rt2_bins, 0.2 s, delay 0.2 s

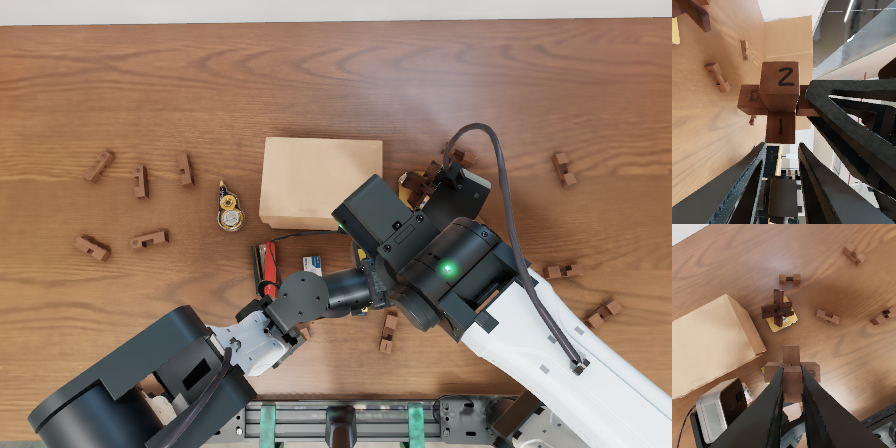R 265 -116 187, 43 -24 -87, -49 -87 -1, 18. L 215 -118 157, 23 -97 -1, -2 -2 100, 35. Camera 145 4 705, 25 1 -97, 0 -100 -1

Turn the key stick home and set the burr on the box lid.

0 136 133 137 129 126 132 255 126 135 126 145 136 133 0
